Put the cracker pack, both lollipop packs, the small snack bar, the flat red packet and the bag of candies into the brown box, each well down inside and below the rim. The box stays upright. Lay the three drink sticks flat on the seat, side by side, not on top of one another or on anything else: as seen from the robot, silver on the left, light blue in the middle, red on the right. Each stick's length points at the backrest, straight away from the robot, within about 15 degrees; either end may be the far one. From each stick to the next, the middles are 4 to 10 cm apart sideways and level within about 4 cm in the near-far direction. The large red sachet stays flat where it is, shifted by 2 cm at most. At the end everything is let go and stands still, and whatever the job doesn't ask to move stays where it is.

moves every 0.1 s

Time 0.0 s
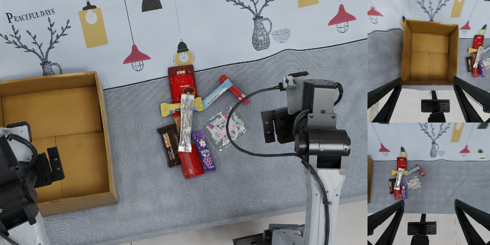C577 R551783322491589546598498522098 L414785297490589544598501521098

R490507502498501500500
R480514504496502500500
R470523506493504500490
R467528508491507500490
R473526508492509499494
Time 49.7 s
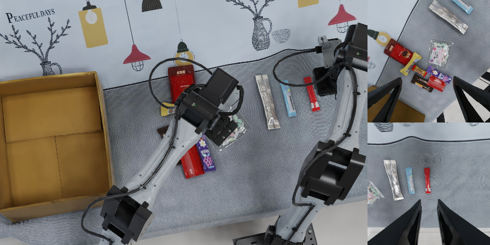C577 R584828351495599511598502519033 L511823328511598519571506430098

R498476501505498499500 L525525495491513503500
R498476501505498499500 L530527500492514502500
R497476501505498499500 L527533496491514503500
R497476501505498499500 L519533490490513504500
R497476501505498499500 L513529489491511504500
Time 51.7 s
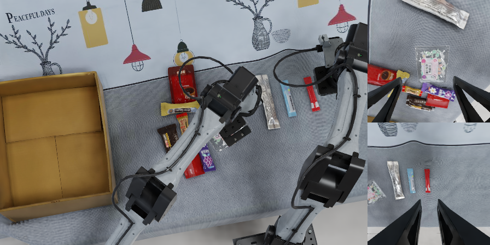C577 R583824351496599515598501520033 L521841330509599508554502416098

R498489500 L505506494497502499500
R499495501 L505506493497502499500
L505506493497503499500
L505506493497503499500
L504506493497502500500
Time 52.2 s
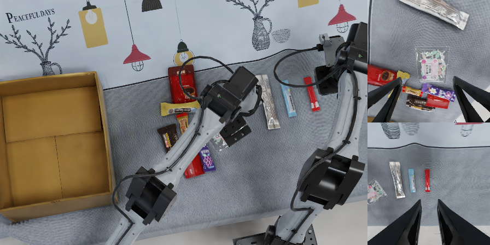C577 R583822351496599516598500521033 L521841331509599509554502416098

L504506493497502500500
L504506492497502500500
L504506493497502500500
L504506492497502500500
R499502500 L504506493497502500500
L504506493497502500500
L504506493497502500500
L504506493497502500500
R500502500 L504506493497502500500
L503506493497502500500
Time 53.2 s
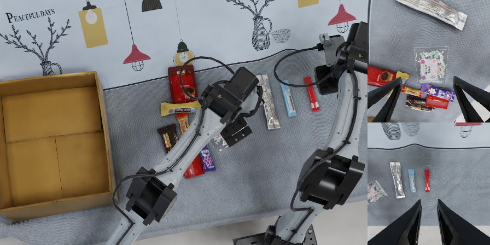C577 R583821351496599516598500521033 L522841330510599508554502416098

L502506494497502500500
L500506496
L499506497
L498506497
L498506497
L500516496498500501500
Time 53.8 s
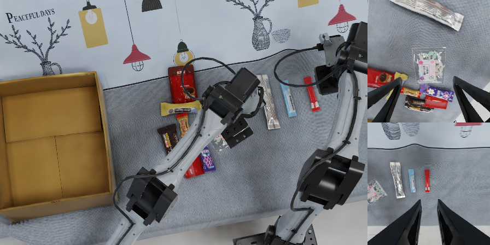C577 R583821351496599516598500521033 L523842329510599507553501415098

L501526496498499501500
L502531496498498500500
L505523501501497498500
L506513504503497497500
L506507506504496496500
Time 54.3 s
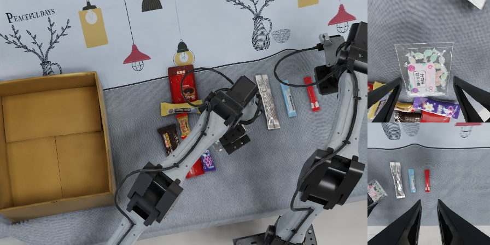C577 R583821351496599516598500521033 L522855327507600503553499415098

L505504505504497497500
L504502504503497497500
L503501504503497497500
L503503503502497498500
L502506503502497498500
